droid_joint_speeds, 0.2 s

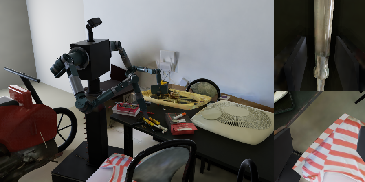R joints -49 63 61 -99 42 102 9, 536 -266 189, 29 14 -95, 43 -90 0, 59. L joints -100 -60 123 -106 -34 85 55, 467 393 21, 14 -15 -98, -99 0 -14, 25. Camera 979 -1680 897, -32 88 -34, 94 34 0

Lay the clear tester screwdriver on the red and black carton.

[0.00, 0.00, 0.00, 0.00, 0.00, 0.00, 0.00, 0.27, 0.02, -0.02, -0.01, 0.05, -0.01, -0.05, 0.03, 1.00]
